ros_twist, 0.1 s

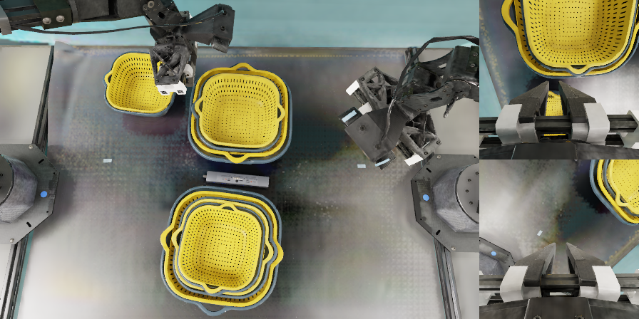R 93 -218 177, 1 15 -99, 78 62 10, 14. L 221 98 125, -6 -24 -97, -100 6 5, 14. Camera -129 12 716, 29 -2 -96, 2 -100 3

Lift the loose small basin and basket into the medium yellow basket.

right_twist: {linear: {x: 0.000, y: 0.000, z: 0.000}, angular: {x: 0.00, y: 0.00, z: 0.00}}
right_gripper: {position: 0.014}
left_twist: {linear: {x: -0.045, y: 0.100, z: -0.011}, angular: {x: 0.19, y: -0.28, z: 0.04}}
left_gripper: {position: 0.014}
